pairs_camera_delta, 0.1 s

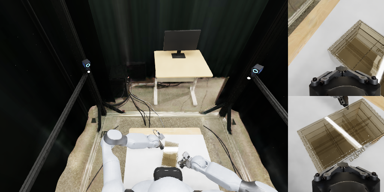R 295 585 1206, -27 40 88, 71 -53 46, 0. L 184 481 1309, 41 45 80, 52 60 -61, 0. Camera 1365, -3 -69 -72

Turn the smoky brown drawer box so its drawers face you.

R: position x=-38 y=+8 z=-11 rotation rx=+0.3 ry=+2.4 rz=+4.0 | L: position x=+30 y=-15 z=+10 rotation rx=+0.7 ry=+4.6 rz=+4.5
